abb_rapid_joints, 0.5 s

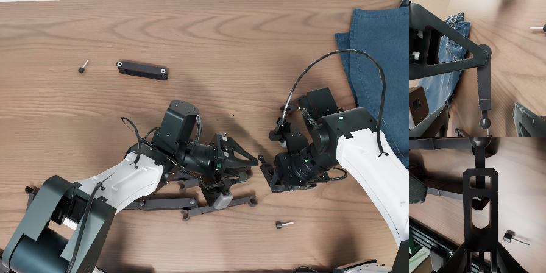R joints 14 87 58 -65 -27 0, 207 -119 109, -17 43 -89, 16 -87 -46, 20. L joints -31 99 44 7 60 107, 238 -54 120, -14 -92 -37, -39 40 -83, 52. Camera 30 19 907, 34 1 -94, -2 -100 -2
T_ROB_R: MoveAbsJ [14.4,86.8,57.6,-65.2,-27.4,0.5], vmax, fine, tool0;
T_ROB_R: g_MoveTo 20.5;
T_ROB_L: MoveAbsJ [-31.3,99.1,43.9,6.8,59.7,107.4], vmax, fine, tool0;
T_ROB_L: g_MoveTo 52.3;

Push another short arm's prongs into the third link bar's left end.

T_ROB_R: MoveAbsJ [15.2,85.1,59.2,-66.3,-28.4,0.3], vmax, fine, tool0;
T_ROB_R: g_MoveTo 9.4;
T_ROB_L: g_MoveTo 51.7;
